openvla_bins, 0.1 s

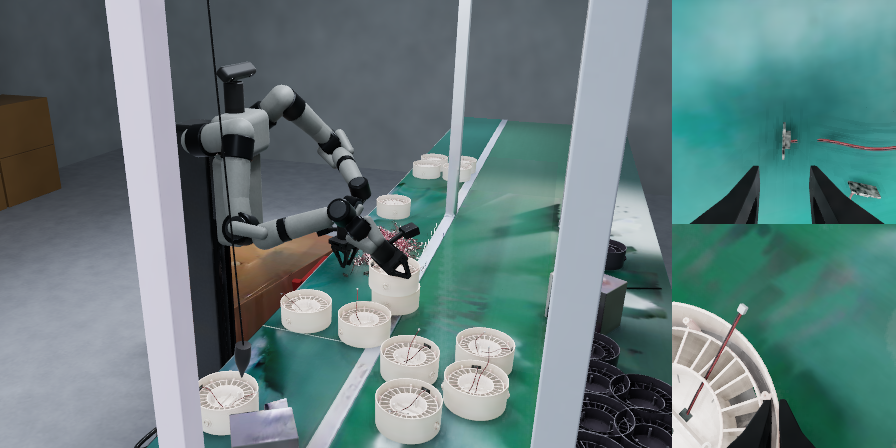R 189 135 1642, 65 60 47, 33 33 -88, 4. L 31 126 1977, 0 94 35, 64 -27 72, 25. Camera 845, 0 -94 -34

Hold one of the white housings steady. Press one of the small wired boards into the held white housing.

132 132 115 127 148 134 0 128 128 128 128 128 128 73
